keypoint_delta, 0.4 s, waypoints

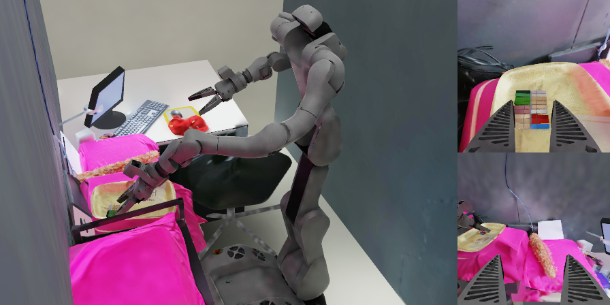R -142 1070 1918, -86 36 -36, -39 -1 92, 119. L -401 1222 1429, -69 72 0, -1 0 100, 75. Base. Camera 1276, 0 56 83, 100 0 0

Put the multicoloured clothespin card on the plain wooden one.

R500500500498500504502500496 L499503500501501493501501505 B499500500
